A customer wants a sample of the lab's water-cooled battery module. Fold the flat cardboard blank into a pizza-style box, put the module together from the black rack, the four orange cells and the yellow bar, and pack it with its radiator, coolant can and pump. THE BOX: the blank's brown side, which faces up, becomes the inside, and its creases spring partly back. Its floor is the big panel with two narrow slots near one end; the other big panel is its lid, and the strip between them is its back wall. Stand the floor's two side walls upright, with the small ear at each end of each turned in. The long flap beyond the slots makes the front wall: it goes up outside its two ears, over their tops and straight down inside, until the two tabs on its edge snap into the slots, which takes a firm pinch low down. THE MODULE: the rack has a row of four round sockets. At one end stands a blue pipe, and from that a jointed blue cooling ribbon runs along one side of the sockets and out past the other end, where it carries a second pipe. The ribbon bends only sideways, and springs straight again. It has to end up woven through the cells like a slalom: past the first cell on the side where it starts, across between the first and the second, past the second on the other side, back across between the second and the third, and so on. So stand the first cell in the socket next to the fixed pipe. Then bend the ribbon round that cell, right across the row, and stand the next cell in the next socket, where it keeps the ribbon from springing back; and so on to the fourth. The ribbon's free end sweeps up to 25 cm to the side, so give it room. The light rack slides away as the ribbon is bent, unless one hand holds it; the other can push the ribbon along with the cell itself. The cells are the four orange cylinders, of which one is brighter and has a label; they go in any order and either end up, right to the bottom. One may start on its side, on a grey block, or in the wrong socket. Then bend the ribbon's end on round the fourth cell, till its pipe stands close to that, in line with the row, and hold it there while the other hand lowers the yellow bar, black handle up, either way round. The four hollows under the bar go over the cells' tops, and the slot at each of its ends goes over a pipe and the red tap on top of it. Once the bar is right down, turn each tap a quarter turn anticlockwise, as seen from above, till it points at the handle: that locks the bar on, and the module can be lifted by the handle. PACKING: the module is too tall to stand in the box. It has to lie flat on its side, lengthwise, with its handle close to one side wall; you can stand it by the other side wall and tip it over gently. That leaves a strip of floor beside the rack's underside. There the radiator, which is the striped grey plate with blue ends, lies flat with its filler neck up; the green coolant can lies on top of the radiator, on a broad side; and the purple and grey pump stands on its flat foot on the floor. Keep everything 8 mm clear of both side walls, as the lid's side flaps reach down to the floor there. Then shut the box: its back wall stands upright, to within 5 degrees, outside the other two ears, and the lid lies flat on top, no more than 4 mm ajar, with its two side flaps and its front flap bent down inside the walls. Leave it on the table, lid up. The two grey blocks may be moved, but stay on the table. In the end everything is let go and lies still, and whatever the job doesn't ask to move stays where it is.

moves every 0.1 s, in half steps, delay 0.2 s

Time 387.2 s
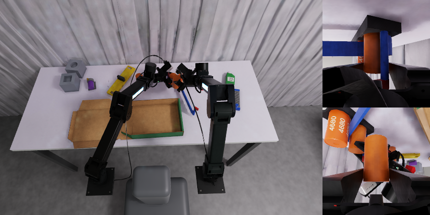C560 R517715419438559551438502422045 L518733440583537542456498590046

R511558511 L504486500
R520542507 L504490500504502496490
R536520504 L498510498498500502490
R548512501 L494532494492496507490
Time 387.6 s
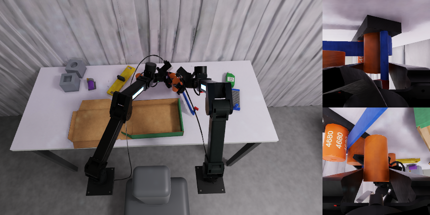C560 R518723420437560549438500421045 L518733440583537542456498590046

R562510504 L494532494492496507490
R572512508498500496490 L494530494492498506490
R575512523 L494530494492498506490
R574512535498502494490 L494530494492498506490
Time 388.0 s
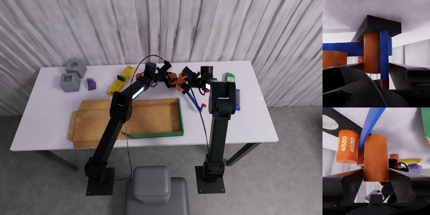C560 R526723421436559550439500421045 L518733440583537542456498590046

R564514542500502494490 L494528494492498506490
R555514547500504492490 L494528494492498506490
R539512548500502494490 L494530494492498504490
R527510546 L494530494492498504490
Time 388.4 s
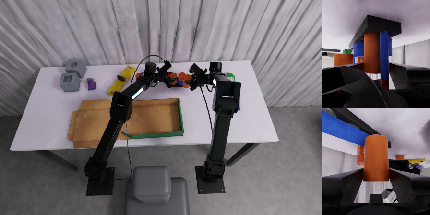C560 R536723427435559548440498420045 L518733440583538542455498589046

R510510539 L494528492494500504490
R502510536 L494528492494500504490
R488512529504498498490 L494528492492500506490
R477514521508496498490 L494528492492500506490
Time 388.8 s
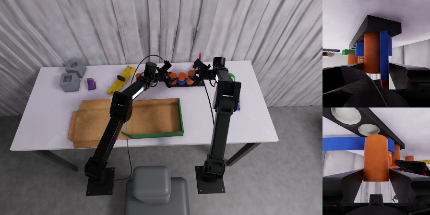C560 R542724436437560549438500421046 L518733440582538542455498589046

R471516514506496498490 L494528492492500504490
R469518510504496498490 L496528492494500504490
R474520502 L497528490494500504490
R476524497498496504490 L496528492494500504490
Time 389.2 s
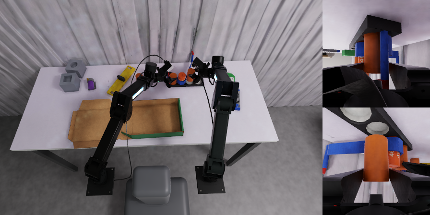C560 R541725440439560552438506422046 L518733440582538542455498589046

R479528491496496504490 L494528492492500504490
R481532489492496504490 L494528492492500504490
R481534487490496503490 L496528492492500504490
R481536485490496503490 L496528492492500504490
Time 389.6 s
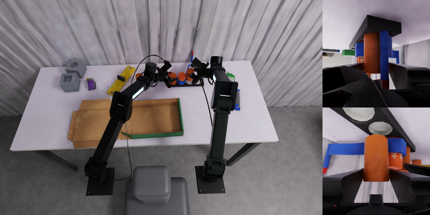C560 R540726441440559554438508422046 L518733440582538543455498589046

R481532479490496505490 L496530492492500504490
R480530473490496505490 L494528492494500504490
R480528469490496505490 L494528492494500504490
R480516471492496506490 L496528492494500504490
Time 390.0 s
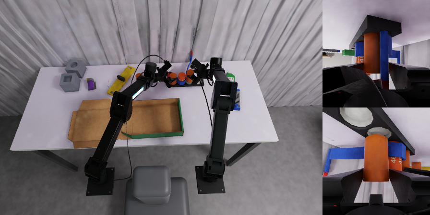C560 R540730440440561552438506422046 L518733440582538543455499589046

R478514469490494505490 L496530492492500504490
R478516467488494507490 L494528492492500504490
R478518467487494509490 L494528492494500504490
R480520467485494509490 L496528492494500504490
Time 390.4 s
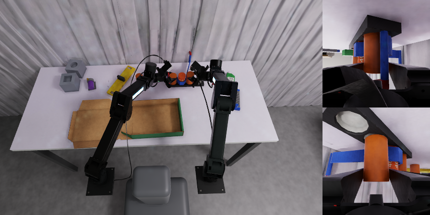C560 R541730438441561553438507422046 L518733440582538542455499589046

R483524475483496509490 L496528494494500506490
R489526481481496509490 L496528494494500506490
R493528488482498507490 L496528492494498504490
R497532490482498505490 L494528492494498504490
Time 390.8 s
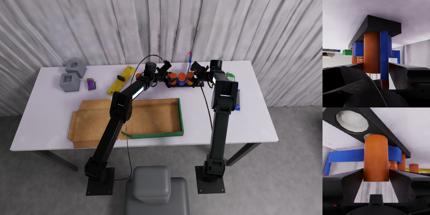C560 R541730437441561552438506422046 L518733440582538542455499589046

R496536492484500505490 L496528494492498504490
R498540494488500505490 L496528494492498506490
R498542492490500505490 L496528494492498506490
R499544490490500503490 L494530494494500504490
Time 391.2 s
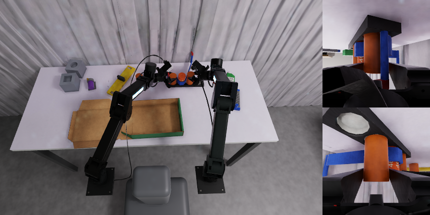C560 R541731439439562550438502422046 L518733440582538542455498589046

R499532490492500504490 L496524494494500504490
R498522492492500502490 L496520494494500504490
R500510496496500502490 L498508496496500502490
R500504500500500502490 L498496498498500500490
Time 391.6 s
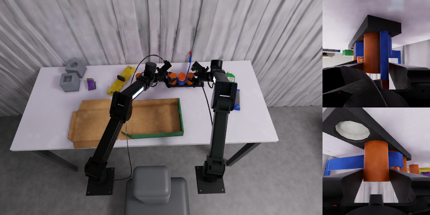C560 R541734439438561549438500421046 L518733440582538542455499589046

R500504500
R500504500
R500506500
R500506500
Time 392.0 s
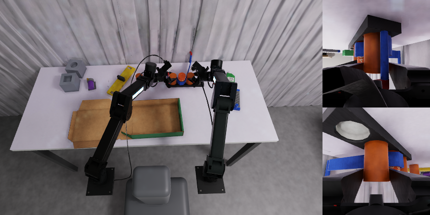C560 R541734439438561549438500422046 L518733440582538542455499589046

R500506500
R500506500
R500506500
R500504500
R500504500
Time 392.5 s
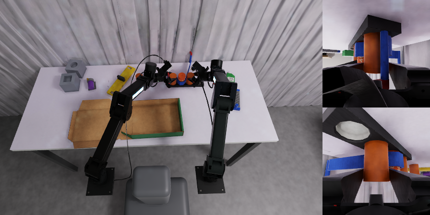C560 R541734439438561549438499421046 L518733440582539542455499589046

R500504500
R500504500
R500504500
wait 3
R502502500500500500525 L500502498500500500525
R502500502502500500525 L500504500500500500525
R502498500500500500521 L500500502500500500521
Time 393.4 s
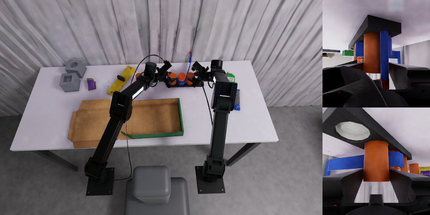C560 R541734439437561549438499421047 L518733440582539542455499589047

R502502496 L502486508506498498505
R509496489 L496476506510500499500
R515492481 L486470503510500499500
R530472468 L464452494510500497500
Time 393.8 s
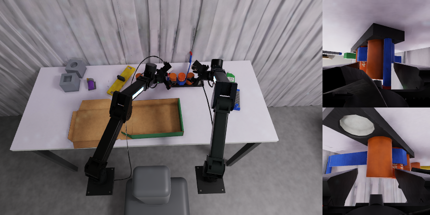C560 R541732441437559550439501421069 L517735438581542540455503589070

R542448461 L445434489512498497500
R512442467 L432432494516498497500
R478452475498502502500 L432440500518500497500
R455466479 L442458500514502497500
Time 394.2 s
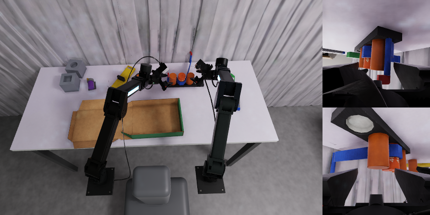C560 R546725437437559550438501422069 L509731433581543539454505589070

R445470487 L440466498514502499500
R444472491496504500500 L434466498514502499500
R440472492498506500500 L432464500514502499500
R436482492498506502500 L430466502514502499500
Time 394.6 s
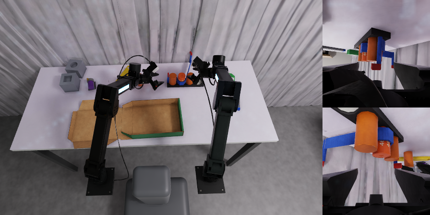C560 R538717434436558550439501421069 L496727431581543540454505589070

R434490494498506502500 L430468498514502501500
R434496494498508502500 L430470496514502501500
R432498494498508500500 L430470496512502501500
R432496496498508500500 L428470498512502501500
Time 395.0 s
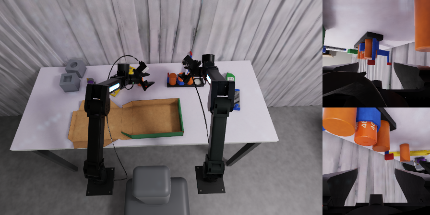C560 R522714433435556551438500422069 L480723428581542541454504589070

R434498498498506502500 L428472496512502501500
R436500496498506502500 L430474496512502501500
R436502496498508500500 L430474496512504501500
R434504496498508500500 L428474494512504501500
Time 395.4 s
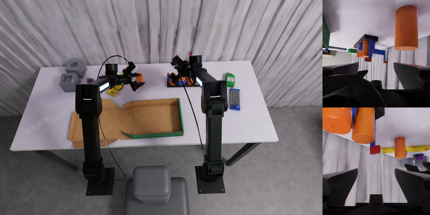C560 R509713433435555552437500422069 L467721426581542541454504588070

R434506496500508500500 L428472494512504501500
R436512498500508502500 L428470496514502503500
R438520498498508500500 L428472496512502503500
R442532498496508500500 L428472496512504503500
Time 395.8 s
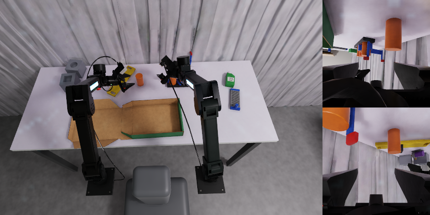C560 R494712432435553554436501423069 L453719423582541541454504589070

R446536501498508500500 L428472496512504501500
R454538501498508500500 L434478494512504501500
R474526502498508500500 L458488497510504503500
R482524503498506498500 L478492503508502502500
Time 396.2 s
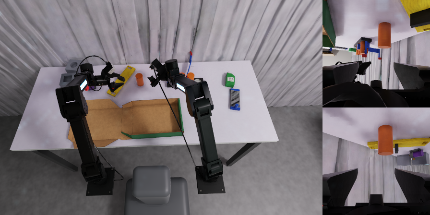C560 R481718431435552555435500424069 L438715421582540541454502589070

R486526505500506498500 L494492506508504502500
R484532501498506498500 L492490507510502503500
R484528501498506498500 L492490507510502503500
R490520503 L492490507510502501500
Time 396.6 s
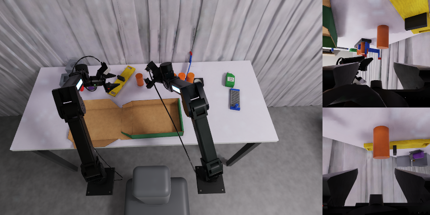C560 R475722431435551556434500425069 L434715420582541540455503589070

R496516504 L494490508510502501500
R498518502 L495492510510502503500
R498520502 L495492510508500502500
R496520502 L493492510508500502500
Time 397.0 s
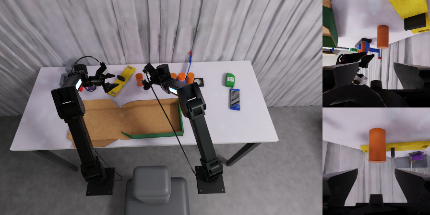C560 R471724431435551557434500425069 L433715419582540540455502589070

R496518502 L493492510508500502500
R502512502 L493492510508500502500
R506510500 L495492510510500503500
R510508503 L495492510510502503500
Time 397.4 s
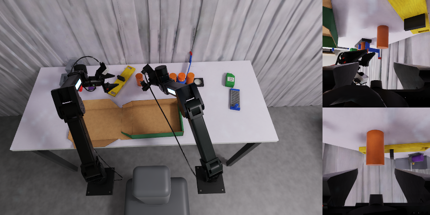C560 R469726431435551557434500425069 L433715419582540540455503589070

R510508503 L498494508508502502500
R510510501 L498494506506500500500
R510510501 L500496506
R510510503 L500496506
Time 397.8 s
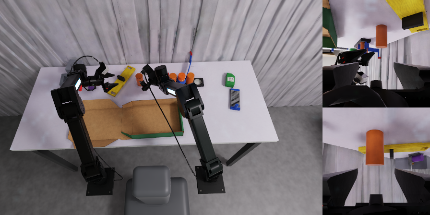C560 R469726431435551557434500425069 L432714420582540541455501589070

R510510501 L498494506506500502500
R510510501 L498494506
R510510501 L498494506
R510510501 L498494506
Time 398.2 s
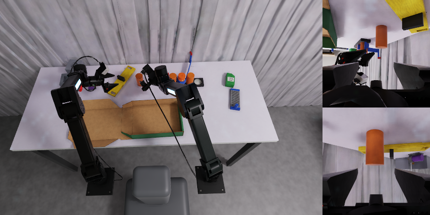C560 R469726431435551557434500425069 L432715420582540541455501589070

R510510501 L500494506
R510510501 L498494506
R510510501 L498494506
R508508500 L498494506
R504506500 L498494504
R504504500 L498494506
R504502500 L498494506
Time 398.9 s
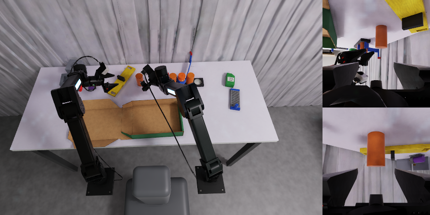C560 R470727431437552558433500426069 L432715420582540541455501589070

L498494504
R504502500 L498494504
R504502500 L500494504
R502502500 L500494504
L498494504
L498494504
L498494504
R483514517500500502507 L498494504
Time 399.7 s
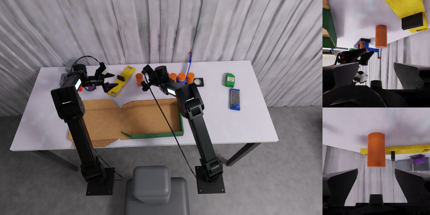C560 R470727431437552558432500426069 L432715420582540541455501589070

R464526534500500502507 L498494504
R456538533498500500507 L500494504
R458538526 L500494504
R469526520 L498496504
R481518517 L498498504
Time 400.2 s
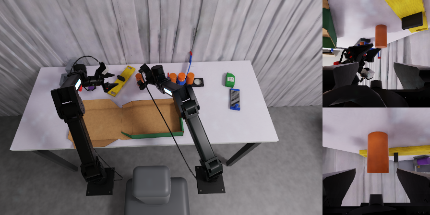C560 R463732438437552558433500426079 L432714420582540542455500589070

R489512509500500500460 L498498504
R496508502500500500460 L498496504
R496506500500500500460 L500498504
R496504500500500500460 L500498504
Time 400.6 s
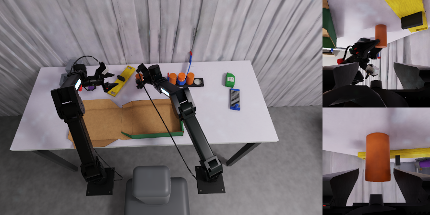C560 R461735440437552558432500426046 L432714420582540542455500589070

R498504500500500500460 L498498504
R498504500500500500460 L498498504
R498504500500500500460 L500498504
R498504500 L500498504
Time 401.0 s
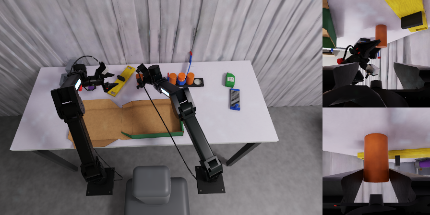C560 R461735440437552558432499426045 L432714420582540542455500589070

R498500500 L498498504
R498496500 L498498504
R502470494 L498498504
R509442489 L498498504
R520430493 L528504508
R530428506508498502490 L557508514
R536440508508496502490 L577510519
R528462508506498500490 L549504517
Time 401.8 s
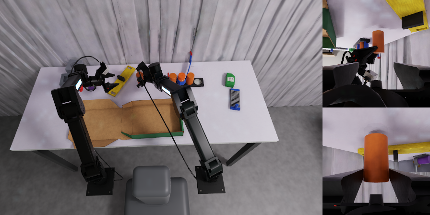C560 R463728438438553557432499427045 L435715420582540542455500589070

R535466512508496500490 L543504517
R549466519510494503490 L551508517
R561462524512494503490 L571510520
R549464521512496503490 L553504517
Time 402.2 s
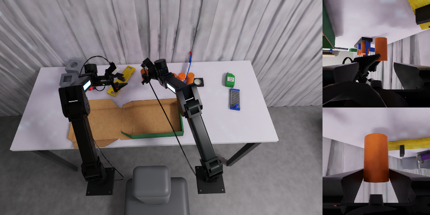C560 R470723440438553558432500427045 L446717422582540541455500589070

R545464521514496503490 L545508517
R545462519514492503490 L551516517500496500500
R557458524514492503490 L571520518
R543462519512494503490 L553512513
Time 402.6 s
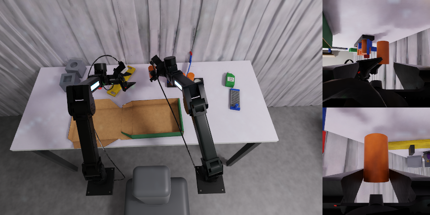C560 R483721444437550559433502426045 L459719425582540541455499589070

R545464521512496501490 L547510517
R549466521514492501490 L551512521
R557466524514492503490 L571516522
R543476517512494503490 L553508515
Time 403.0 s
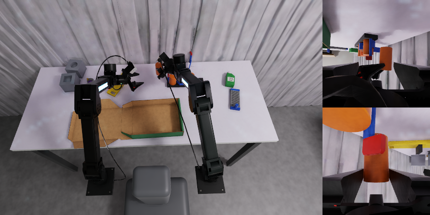C560 R493718448436548561433505426045 L469721426582540541455500590070

R547490517508496500490 L547508519
R549490519510492501490 L553510523504496500500
R559488522512492501490 L571514522
R541488515510494501490 L555508513
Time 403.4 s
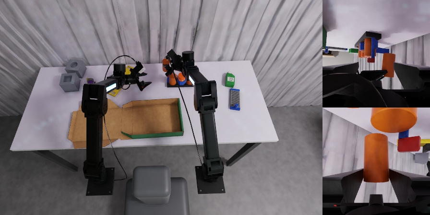C560 R504716452436544562434508426045 L480723429582540541456500590070

R547492517508494500490 L547508517
R551492519510492501490 L553510525504494500500
R561494520510492503490 L569514522
R543494513508494500490 L555510511
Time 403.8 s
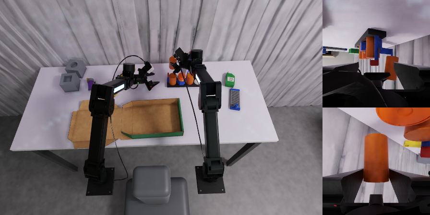C560 R514716456435541563435512425045 L492725431582540541456500590070

R539494512508494500490 L549510517
R537492514510492501490 L550512527
R537494512508492502490 L557516524
R526496506504494502490 L559524518
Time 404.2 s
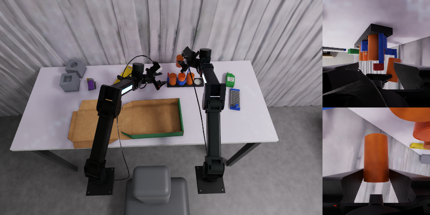C560 R525716460434538564435514425045 L503728433582540541456499590070

R512494501504496500490 L551530525
R496490498504494500490 L535530524
R490490497504494500490 L525524520
R490490497504494502490 L517512515502498500460
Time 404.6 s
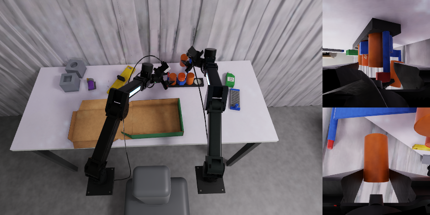C560 R531717462434538565436515425045 L515733437582540541456499590070

R492492498504494502490 L511508511502498498460
R492490498504496502490 L506506506502498500460
R494490500 L506506502502498500460
R494488500 L506506502502498500460
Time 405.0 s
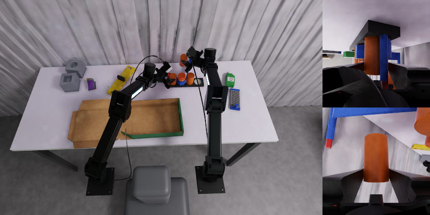C560 R531717462433537564436515425045 L517734439582540542455499589046

R494484500504496500490 L506506502502498500460
R494486500504496500490 L506506502
R494488500 L506506502
R494490500 L504510502
